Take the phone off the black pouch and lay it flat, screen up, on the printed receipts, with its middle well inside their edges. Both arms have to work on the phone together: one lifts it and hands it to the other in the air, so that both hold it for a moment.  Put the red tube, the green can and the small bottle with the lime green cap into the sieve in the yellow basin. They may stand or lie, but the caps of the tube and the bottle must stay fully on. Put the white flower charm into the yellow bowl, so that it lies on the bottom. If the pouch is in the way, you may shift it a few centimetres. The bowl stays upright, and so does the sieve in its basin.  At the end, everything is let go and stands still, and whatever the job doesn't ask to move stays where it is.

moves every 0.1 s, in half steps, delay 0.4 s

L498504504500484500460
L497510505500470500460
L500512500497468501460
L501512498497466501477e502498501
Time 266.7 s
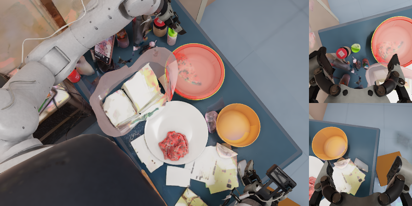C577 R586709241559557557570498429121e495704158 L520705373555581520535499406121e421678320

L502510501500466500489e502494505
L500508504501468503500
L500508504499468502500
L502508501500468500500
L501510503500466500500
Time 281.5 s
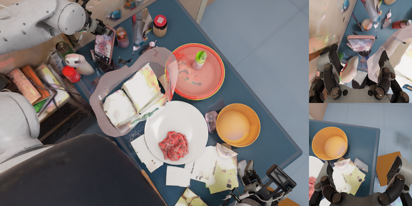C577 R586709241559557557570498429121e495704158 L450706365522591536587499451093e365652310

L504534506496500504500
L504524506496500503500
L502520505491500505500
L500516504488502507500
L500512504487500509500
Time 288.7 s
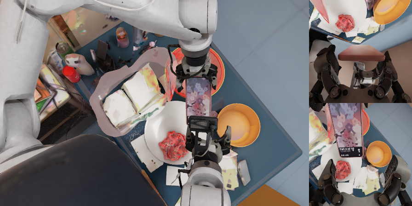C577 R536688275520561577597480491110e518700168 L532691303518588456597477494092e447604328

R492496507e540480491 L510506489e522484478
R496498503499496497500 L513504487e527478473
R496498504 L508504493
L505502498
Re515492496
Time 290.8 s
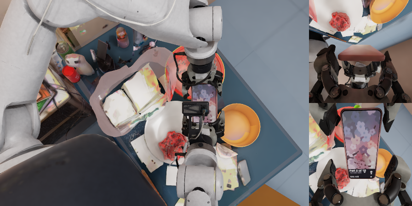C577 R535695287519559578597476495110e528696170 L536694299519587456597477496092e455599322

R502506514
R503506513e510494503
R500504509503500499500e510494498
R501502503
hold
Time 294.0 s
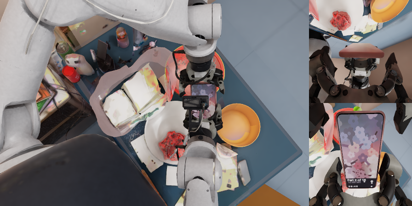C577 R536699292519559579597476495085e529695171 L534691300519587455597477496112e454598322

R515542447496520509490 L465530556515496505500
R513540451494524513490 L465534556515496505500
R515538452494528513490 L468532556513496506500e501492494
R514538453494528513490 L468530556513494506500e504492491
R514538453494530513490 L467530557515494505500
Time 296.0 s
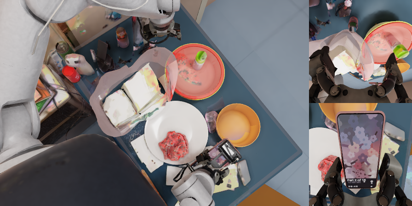C577 R550731250545582536560502420085e510701153 L504715357507600503600493505112e450598324

R508558470494526513490e446512532 L473558540509496504500
R504536482496514507490e441510533 L483536521
R494536490497512510490 L488534514504498502500
R497538492496512507490 L494538517506498501500
R503540490495512506490e460504536 L489544513e498538513
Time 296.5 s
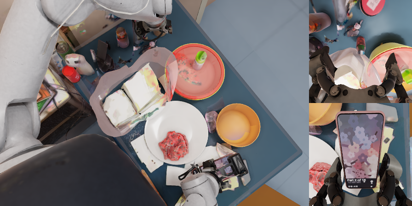C577 R554743240543588520538502407085e500703156 L497726369503599515600496508112e452606327

R502522496496506503490e452504539 L497524505e496524509
R493522501499506506490 L498520504
R493522501498506504490 L501522503
R498522499498504504490e471498528 L498524499
R499516502499502502490e466498532 L500518500
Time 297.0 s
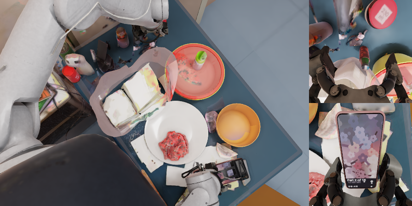C577 R556751237540591512528501404085e490705163 L495736374501598518600498509112e453613329

R493518501498504504490 L502514501
R493516501498504504490 L503514499
R497514501 L503516499
R501512503499502502490e479496525 L503516499502500501500
R499510502e475496528 L503510499
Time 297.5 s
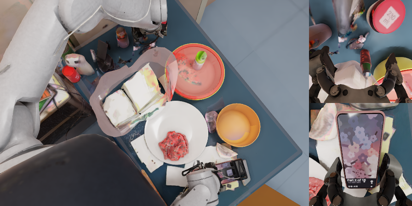C577 R555755237539592510524500403085e483705169 L494740375500598518600498509112e454617329

R494506504 L504504497
R495504502
hold
hold
hold
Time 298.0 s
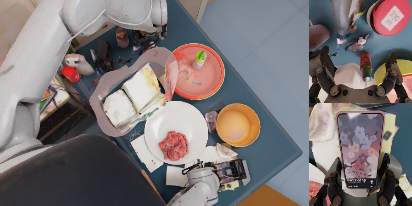C577 R555758237538592508522500403085e480704173 L494743375500598519600498509112e455620329

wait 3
R500500500500500500518 L502514501500500500460
R500500500500500500518 L502526501500500500460
R501470498501500498515 L501530498500502500460
R502440496501498498500 L502526496500502500462
R504436497e487496513 L503522499500500500474
R510438489504494493500e479496507 L503522499500500500488
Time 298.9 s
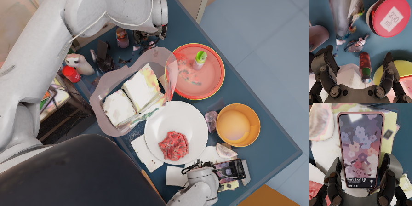C577 R555758237537592508522500403092e479704174 L494745375500598519600498509091e455621329

R509434482504490491500 L503524499
R509444478504490493500 L501522498
R514444471504488488500 L501522498
R516446468504486487500e474494480 L501522498
R514452467504488487500e468492488 L501520498
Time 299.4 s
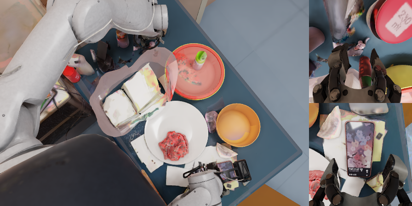C577 R556745235540591511527500404101e477704174 L495751375500598520600498509044e457627329

R505474480504496496500 L501512498
R504480484502494496500 L503510499
R506478483503492495500 L503510499
R509476482504494493500e481494497 L501510498
R506482483501496494500e479494505 L501508498
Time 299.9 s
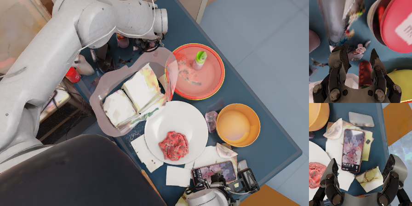C577 R559732229547586519537500407101e473703169 L495756375500598520600499509044e458632328

R502486487501498498500 L501506498
R503488490501496498500 L501506498
R504488491502496496500 L501506498
R505488489e490496502 L501506498
R503488490501498498500e489496504 L501506498
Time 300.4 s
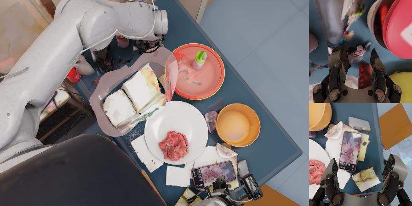C577 R561727226550584523542499409101e471702168 L495758375500598520600499509044e458634328

R501490494503498499500 L503504499
R500496496
hold
hold
hold
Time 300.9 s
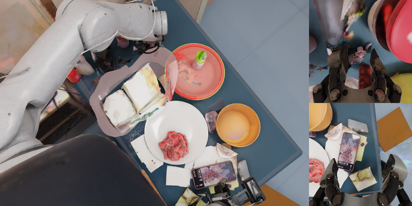C577 R562724224551582525545499411101e470702167 L495759375500598520600498509044e458635328

L501500498500500500460
L501500498500500500460
L500500500500500500471
L498500499500500500474
L500500500500500500474
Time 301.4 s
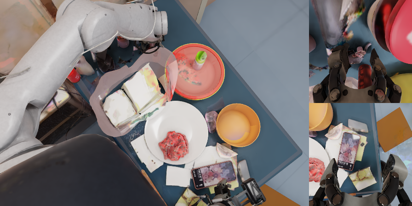C577 R562723223551582526545500411101e470702167 L495760375500598519600498509037e458636327

L500500500500500500474
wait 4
L509472500499508502490
L518444500499516502490
L533414501502524501490
L538400494502530501490
L546394489503534499490e490418497
L547394486503534499490e487424494
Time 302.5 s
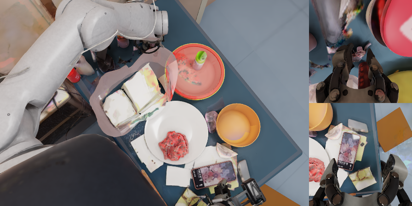C577 R562723223551582526545500411101e470702167 L496757374500598519600499505027e458632327

L550402476498534499490
L553408475500536500490
L550420471502536501490
L547430468502536501490
L543446463502532501490e501466485
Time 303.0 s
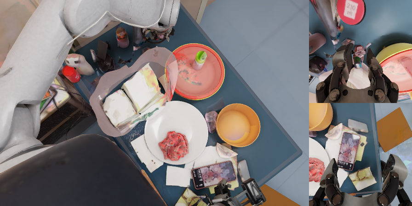C577 R562723223551582526545500411101e470702167 L506732371505598519597500476027e458614326

L541456462502530501490e500474487
L544468452500528500490
L545474451500530500490
L543486445500530500490
L540492446500528500490
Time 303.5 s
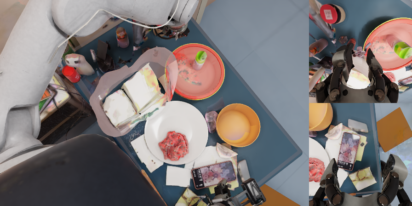C577 R562723223551582526545500411101e470702167 L518715363509598517585501447027e460602320

L540498442500526500490
L539502444500526500490e513504491
L538508441500524500490e512510493
L537512438500522500490
L536514440500522500490
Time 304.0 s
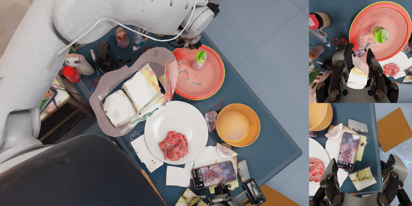C577 R562723223551582526545500411101e470702167 L529711350514598514569501427027e463599316

L536518442500522500490
L536520444501522498490
L536520444501520498490
L536520444501518498490e518524491
L536522444502518496490e517526493
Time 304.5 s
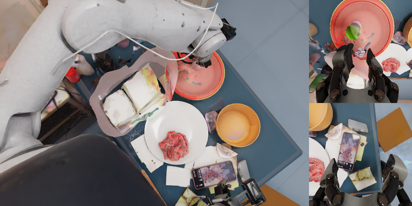C577 R562723223551582526545500411101e470702167 L539713335516598511552501415027e468601312

L536524442499518497490
L535524444501518498490
L536522444502516496490
L537524443501516494490
L538522445501514494490
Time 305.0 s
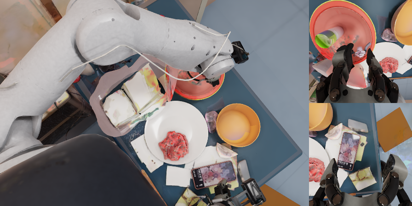C577 R562723223551582526545500411101e470702167 L548718321520598509537501407027e473606308

L538522445501514494490
L542520447502514492490e514534489
L542520447502512492490e513536491
L544520443498510490490
L545518446500510487490
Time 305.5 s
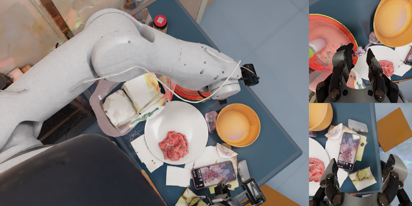C577 R562723223551582526545500411101e470702167 L557723307525597507524501403027e479612302

L545520451501508485490
L544524452500508487490
L544534457500506487490e511556487
L541542462501504485490e508566488
L530554466499500488490
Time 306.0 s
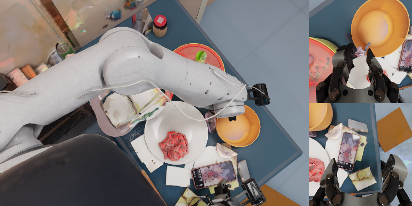C577 R562723223551582526545500411101e470702167 L569728294535593505514500401027e483620298

L524562474500500491490
L516562486502500492490
L507556495
L504544496e492556489
L504524497e491538500
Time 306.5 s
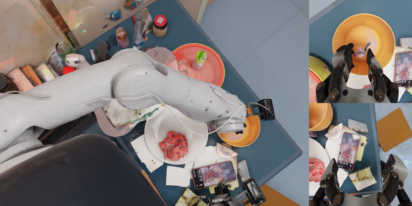C577 R562723223551582526545500411101e470702167 L579738284547588504510499401027e486633293

L499522497496498498490
L501522503
L498524504
L500518500
L500516500
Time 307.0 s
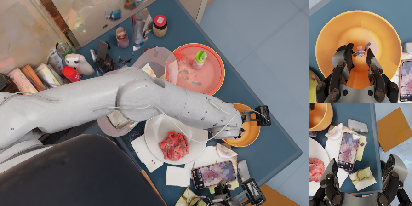C577 R562723223551582526545500411101e470702167 L581748282549587504509500400027e485647289

L500514500
L500516500
L500516500
L498510499
hold
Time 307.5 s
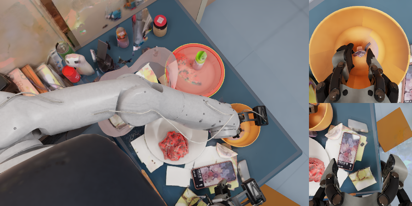C577 R562723223551582526545500411101e470702167 L581753283550587504510499401027e485651286

hold
hold
L500500500500500500536
L500500500500500500536
L500500500500500500530
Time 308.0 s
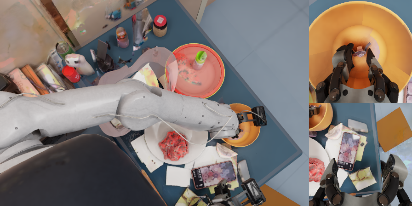C577 R562723223551582526545500411101e470702167 L581755283550587504510499401027e484654285

L500500500500500500510
hold
hold
hold
hold
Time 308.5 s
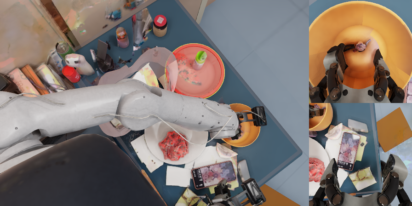C577 R562723223551582526545500411101e470702167 L581755283550587504510499401060e484653286

L490470502501500498500
L482440505502500496500
L469412514500502491500
L453402514502504487500
L436404517502504487500e449414607
L432406515500504487500e436430598
L433418514497504487500
L437426514499506488500
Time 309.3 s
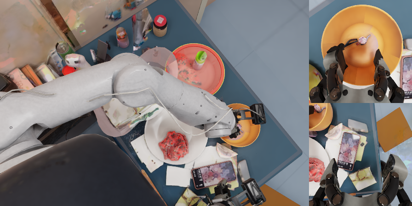C577 R562723223551582526545500411101e470702167 L576743284553584505510500400061e483639298

L443440516501504489500
L446450518500504491500
L445458517499504493500
L446458520500504491500
L444462519500504491500e433484541
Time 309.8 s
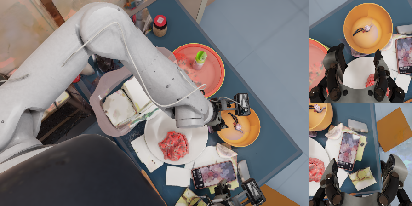C577 R562723223551582526545500411101e470702167 L559722288563578504506501400061e468621319

L441466520500504491500e428486538
L438472521499504493500
L437474523499506493500
L437478523499506493500
L437482524498504495500
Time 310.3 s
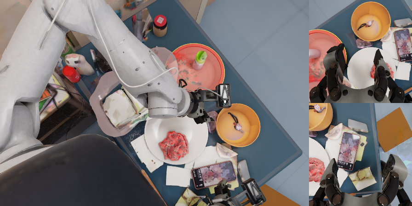C577 R562723223551582526545500411101e470702167 L545712292569573501501501400061e453614329

L435488523498504495500
L434490525498506495500e411502518
L432496524497506496500e406506514
L434498525498504495500
L432502524
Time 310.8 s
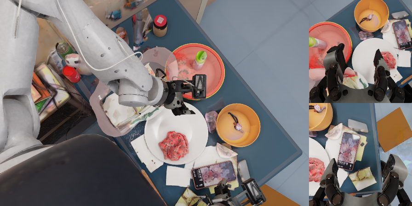C577 R562723223551582526545500411101e470702167 L529706297573568497495500400061e435610335

L432504524497502496500
L435506523497504496500
L434508525499502497500
L435510523499502497500e391534477
L436510522e391538468
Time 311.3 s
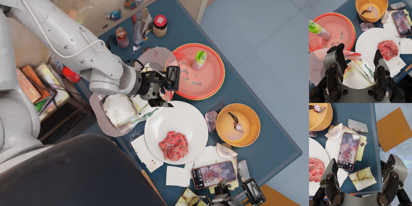C577 R562723223551582526545500411101e470702167 L512706302576565491489500401061e413610336

L438510521497498496500
L439510519
L435514519498498499500
L430518519
L429520518500496500500
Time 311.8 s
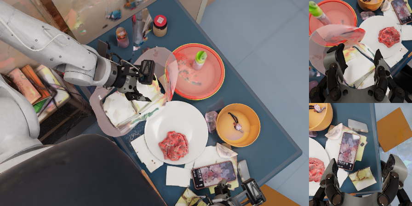C577 R562723223551582526545500411101e470702167 L495709307577563488485499401061e390614332

L429520516500494500500
L428520514499492502500
L429518512502490501500
L428518509502486501500
L427518504499486502500
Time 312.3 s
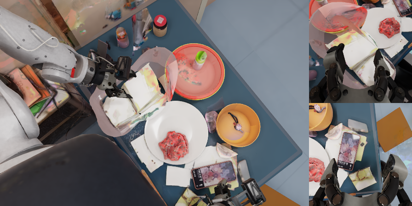C577 R562723223551582526545500411101e470702167 L479712311579561488487498401061e391604328

L427516499499484502500e513500506
L428516502499482502500e510506507
L426518497497480501500
L427516499499476502500
L426518497499474502500
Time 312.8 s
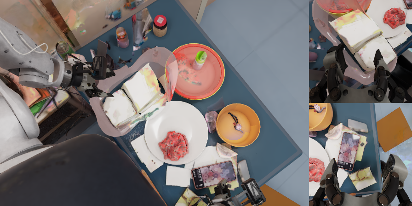C577 R562723223551582526545500411101e470702167 L462715314580560498498499400061e392601328

L428516496499474502500
L428518498499470502500
L427518499499470502500e492542512
L428522502499470502500e493546510
L428524502498470504500
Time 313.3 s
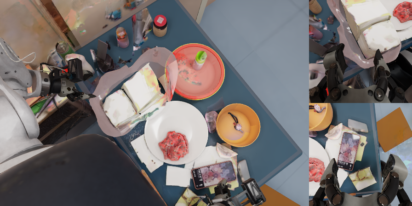C577 R562723223551582526545500411101e470702167 L444718314579559514518499402061e391605329

L431526508498468504500
L433528514498468504500
L438530521499472502500
L442532527499474502500e486536497
L467520517500484500500e496524503
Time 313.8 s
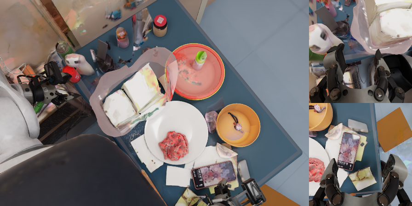C577 R562723223551582526545500411101e470702167 L426722316572560535544500410061e387614330

L475520514500488500500
L471524522497486501500
L471524523499486502500
L484514514500492500500
L491510513500494500500
